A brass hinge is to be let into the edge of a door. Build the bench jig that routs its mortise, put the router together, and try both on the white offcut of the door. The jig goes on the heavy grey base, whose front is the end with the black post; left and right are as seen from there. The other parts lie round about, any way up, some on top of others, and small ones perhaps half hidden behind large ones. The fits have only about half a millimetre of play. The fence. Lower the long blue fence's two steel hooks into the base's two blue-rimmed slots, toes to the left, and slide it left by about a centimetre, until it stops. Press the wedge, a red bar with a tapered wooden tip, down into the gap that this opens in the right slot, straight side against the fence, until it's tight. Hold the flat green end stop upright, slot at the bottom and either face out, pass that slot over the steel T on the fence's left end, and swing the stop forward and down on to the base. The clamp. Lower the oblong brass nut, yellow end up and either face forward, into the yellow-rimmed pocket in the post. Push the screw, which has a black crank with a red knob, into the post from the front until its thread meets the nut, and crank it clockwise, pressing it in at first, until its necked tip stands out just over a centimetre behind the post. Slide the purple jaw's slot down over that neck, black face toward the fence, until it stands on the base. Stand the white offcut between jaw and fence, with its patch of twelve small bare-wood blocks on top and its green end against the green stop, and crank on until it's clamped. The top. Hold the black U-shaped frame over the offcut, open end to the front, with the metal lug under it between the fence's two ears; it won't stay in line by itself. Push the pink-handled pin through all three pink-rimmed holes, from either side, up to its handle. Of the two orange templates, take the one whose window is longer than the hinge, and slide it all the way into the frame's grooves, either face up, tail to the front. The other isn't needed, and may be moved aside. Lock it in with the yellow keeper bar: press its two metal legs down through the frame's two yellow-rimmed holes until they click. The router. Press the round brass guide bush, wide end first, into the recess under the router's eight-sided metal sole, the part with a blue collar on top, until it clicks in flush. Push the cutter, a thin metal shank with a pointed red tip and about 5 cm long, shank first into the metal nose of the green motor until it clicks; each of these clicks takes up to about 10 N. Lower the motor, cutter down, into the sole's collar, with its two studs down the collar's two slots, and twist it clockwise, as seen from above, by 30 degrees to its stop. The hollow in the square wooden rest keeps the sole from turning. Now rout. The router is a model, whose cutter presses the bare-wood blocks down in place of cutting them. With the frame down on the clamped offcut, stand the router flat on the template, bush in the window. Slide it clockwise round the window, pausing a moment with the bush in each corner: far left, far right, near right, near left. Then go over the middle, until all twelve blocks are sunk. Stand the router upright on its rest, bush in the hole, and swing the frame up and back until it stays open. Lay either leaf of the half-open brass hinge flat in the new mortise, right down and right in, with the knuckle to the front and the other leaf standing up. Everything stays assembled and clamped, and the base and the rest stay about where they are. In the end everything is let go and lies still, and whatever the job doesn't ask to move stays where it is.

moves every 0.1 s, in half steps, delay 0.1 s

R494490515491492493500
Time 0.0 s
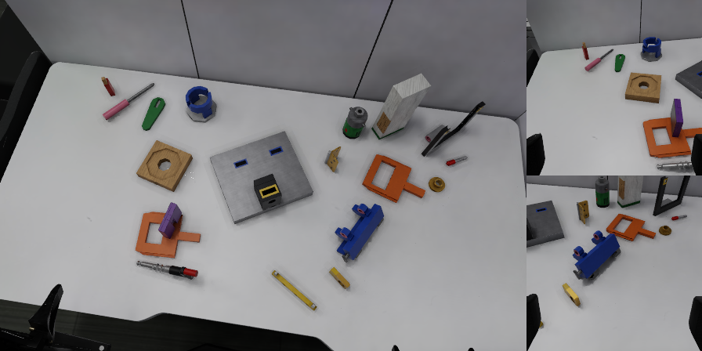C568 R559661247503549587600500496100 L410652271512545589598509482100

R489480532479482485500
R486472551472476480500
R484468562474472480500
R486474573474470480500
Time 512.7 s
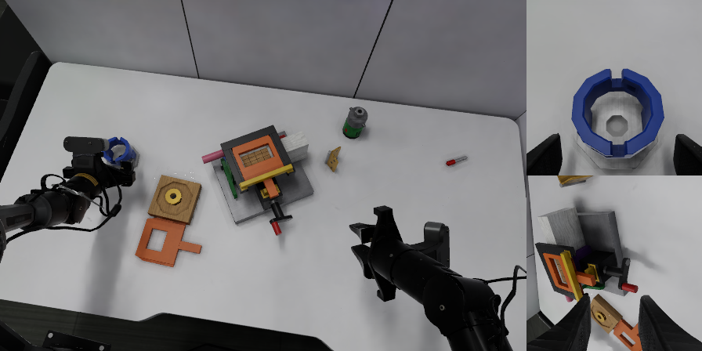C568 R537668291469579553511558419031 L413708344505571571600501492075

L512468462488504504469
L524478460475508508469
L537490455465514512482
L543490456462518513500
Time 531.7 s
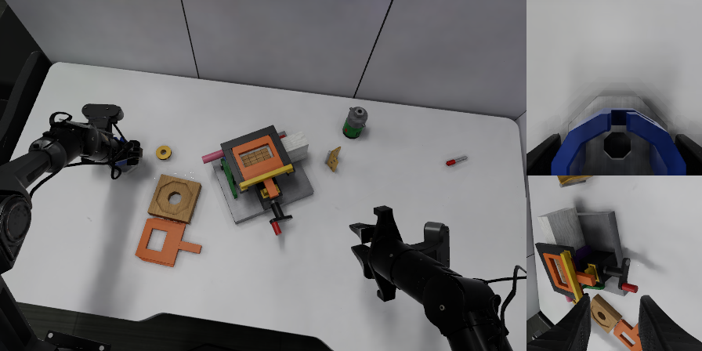C568 R537668291469579553511558419031 L414715351500595531600502494068

L500500500500500500460
L500500500500500500460
L500500500500500500460
hold
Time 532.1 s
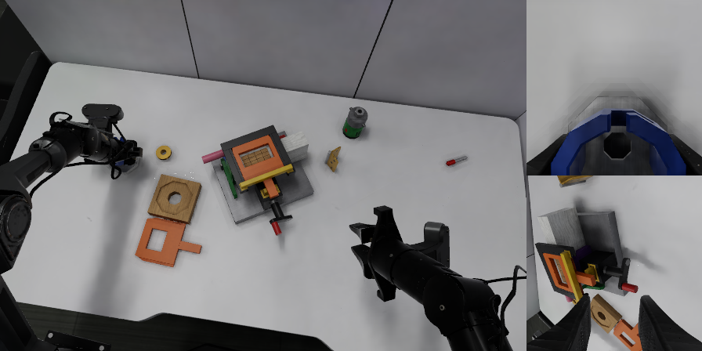C568 R537668291469579553511558419031 L414715351500595531600502494062

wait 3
L500496500
L500492500
L504476501
L508458501
L527450504500506500490
L542444507502508500490
L564456509502516500490
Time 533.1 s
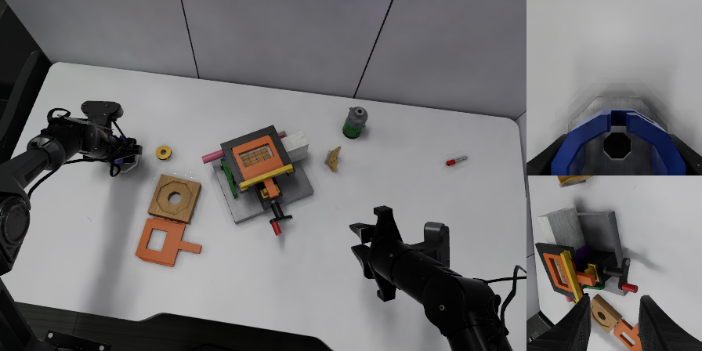C568 R537668291469579553511558419031 L415712351500596529600502493062

L578468507502518500490
L582474506502520500490
L576480505500518500490
L558488504500514500490
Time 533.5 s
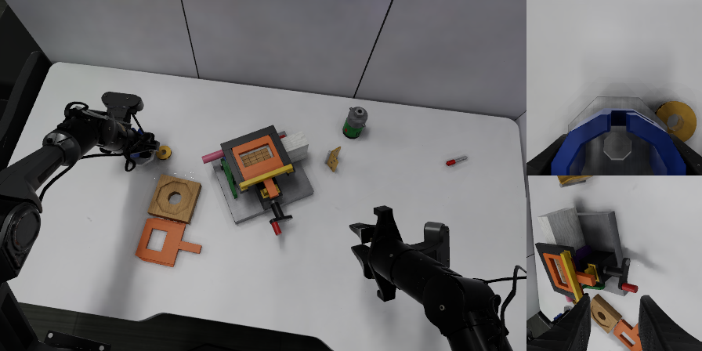C568 R537668291469579553511558419031 L427708353503595531599502483062

L547494502498512500490
L538496500498510500490
L536496500498510500490
L533494501500510500490
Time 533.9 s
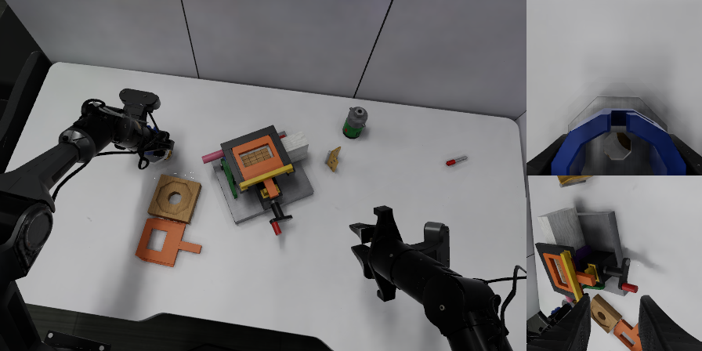C568 R537668291469579553511558419031 L434708354505595530597501478062

L522494498500508500490
L514500498
L510506498
L510510500
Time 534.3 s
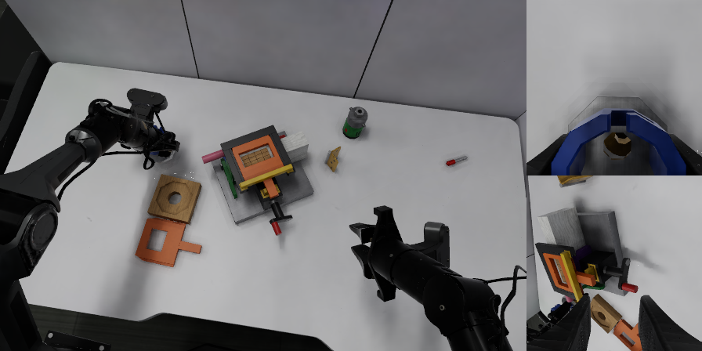C568 R537668291469579553511558419031 L437708354506595530597502474062

L510506500
L511502502
L509500505
L509500503
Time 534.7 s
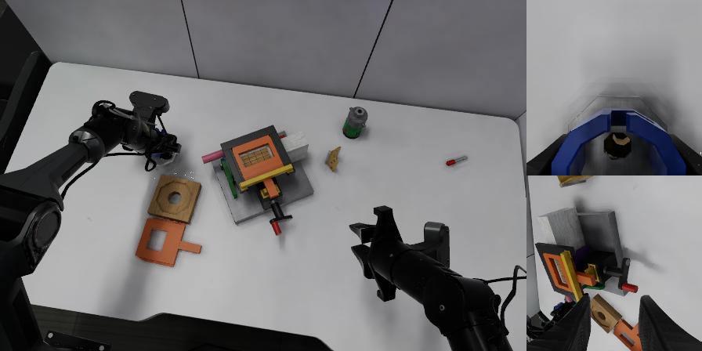C568 R537668291469579553511558419031 L437710354506596529597502474062

L509500503
L507498503
L506496501
L506496501
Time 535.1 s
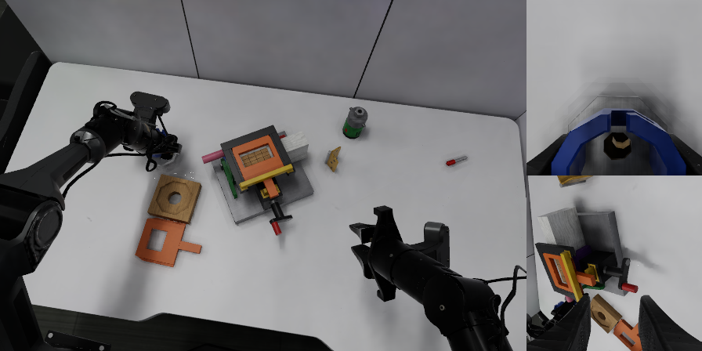C568 R537668291469579553511558419031 L437711354506596529597502474062

L506494501
L506494501
L506496501
L504496499
L502496500
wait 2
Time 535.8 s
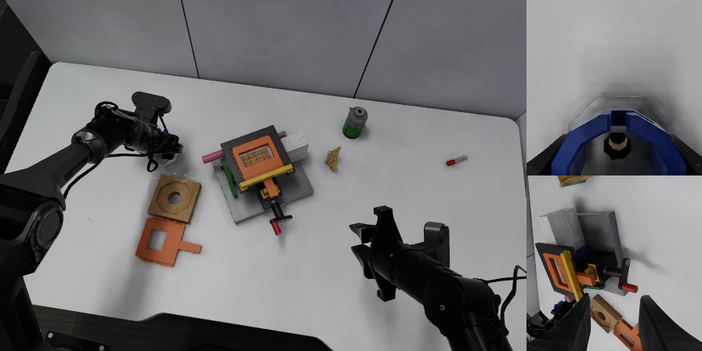C568 R537668291469579553511558419031 L438711354506595529596502473062

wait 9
L500502500
L502504500
L502506500
L502506500
L500506500
L500506500
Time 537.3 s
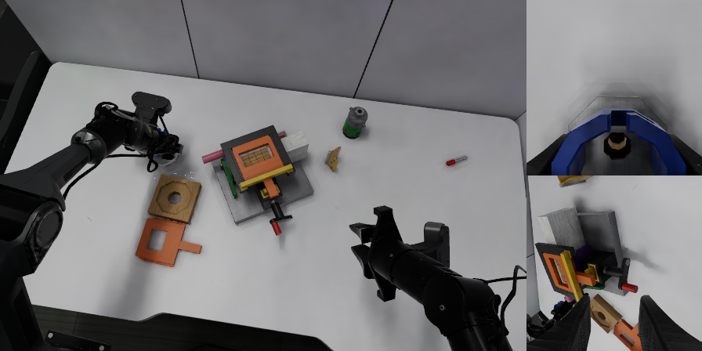C568 R537668291469579553511558419031 L438711354506595530596502473062

L500508500
L500508500
L500508500
L500510500
L500510500
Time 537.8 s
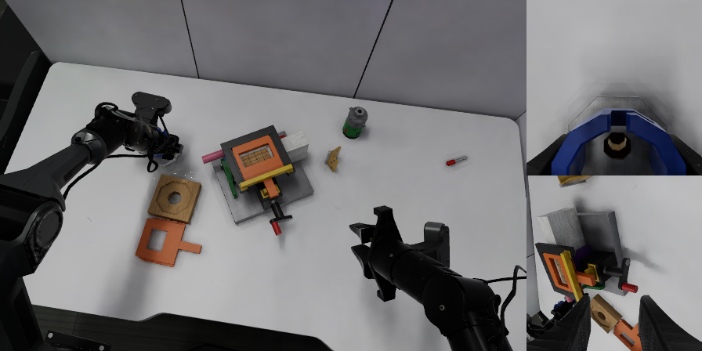C568 R537668291469579553511558419031 L438711354507595530596502473062

L500508500
L500508498
L500508498
L500504500
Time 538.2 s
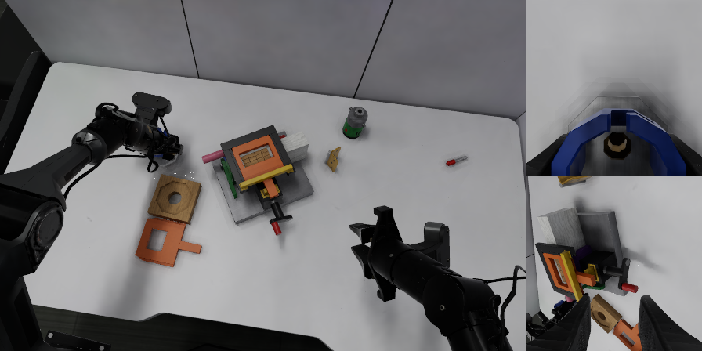C568 R537668291469579553511558419031 L438712354507595530596502473062

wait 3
L500502498
L500504498498500500490
L500506498
L499508496
L499510496
L499514496496500501490
L496520490494500501490
L496526487492500501490
L496526487492498501490
L495530483488498504490
L494536477487498504490
L491542471485500505490
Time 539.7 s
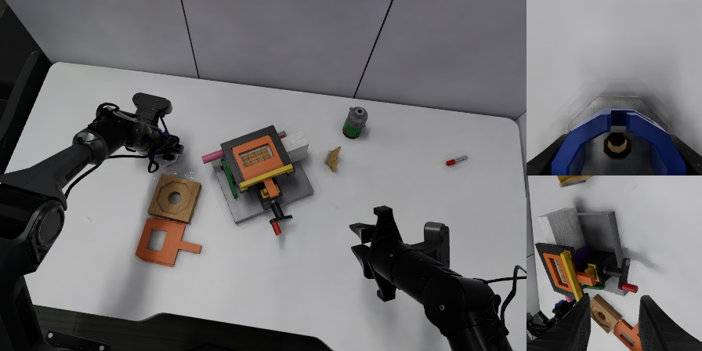C568 R537668291469579553511558419031 L438712354506595530596502473062

L490544467483500505490
L490544465483500505490
L487548460479500506490
L486552454477500506490
L485558450475500506490
L483562446473500507490
L482566440471500509490
L481572434469500509490
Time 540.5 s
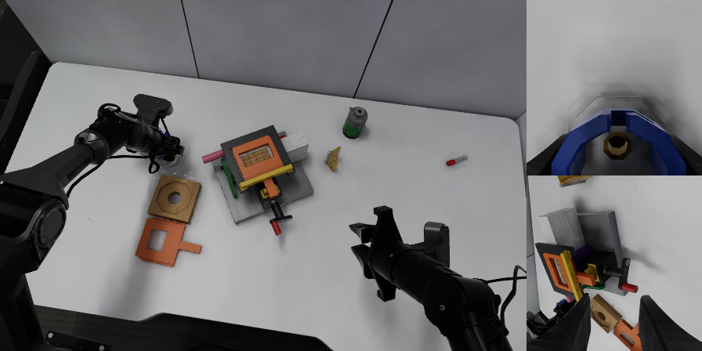C568 R537668291469579553511558419031 L438713354506596529596502473062

L481570434469498509490
L478574429467500510490
L477578423465500510490
L476582417463498510490
L475584413461500511490
L472588407459500511490
L471592401455500512490
L471592401455498512490
L471594397455498512490
L470596392453498512490
L470596392454500514490
L500500500500500500490
hold
